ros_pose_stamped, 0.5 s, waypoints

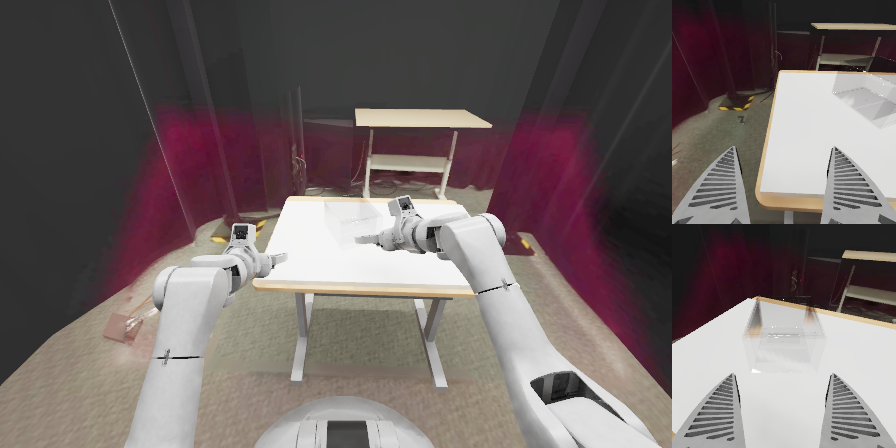R 565 -96 109, 77 29 -56, 37 -93 1, 118. L 496 236 82, 84 0 -55, 1 -100 0, 119. Base. Camera -116 26 597, 84 0 -55, 0 -100 0
right_pose: {position: {x: 0.5648, y: -0.0961, z: 0.1093}, orientation: {x: -0.868, y: -0.168, z: -0.461, w: 0.081}}
right_gripper: {position: 0.1182}
left_pose: {position: {x: 0.4962, y: 0.2365, z: 0.0824}, orientation: {x: -0.880, y: -0.003, z: -0.475, w: 0.001}}
left_gripper: {position: 0.1192}
base: {forward: 0.0000, left: 0.0000, turn_left: 0.000}

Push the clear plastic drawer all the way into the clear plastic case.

right_pose: {position: {x: 0.5620, y: -0.0979, z: 0.1061}, orientation: {x: -0.870, y: -0.166, z: -0.458, w: 0.082}}
right_gripper: {position: 0.1196}
left_pose: {position: {x: 0.4962, y: 0.2365, z: 0.0824}, orientation: {x: -0.880, y: -0.002, z: -0.475, w: 0.002}}
